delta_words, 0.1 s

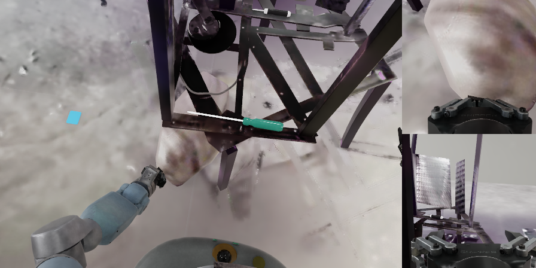R 428 642 238, -12 23 97, 99 -1 12, 104. L -145 1330 315, 21 83 52, 83 13 -54, 0. Camera 1384, 0 95 32, 100 0 0

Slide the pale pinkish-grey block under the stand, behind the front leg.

L right 30 up 18 away 32 tipaway 3 tipright 2
